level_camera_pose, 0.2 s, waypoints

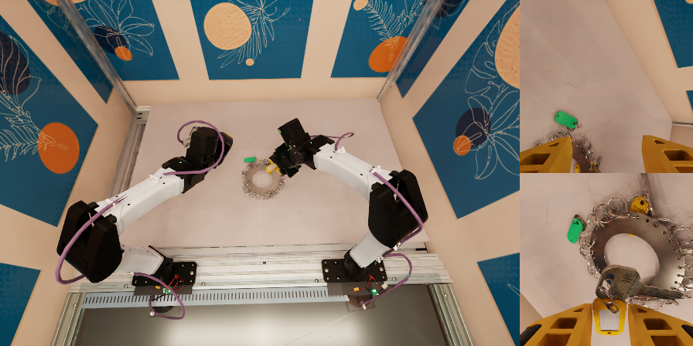R 48 723 451, -40 86 33, 58 51 -64, 21. L -131 658 492, 21 55 81, 52 -77 38, 42. Camera 849, -1 87 50, 100 1 0
R512681363460586533558551436021 L467665373521555581552423538042

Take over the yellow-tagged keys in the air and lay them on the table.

R506668374455569557534572440008 L475661373526554580531417546041
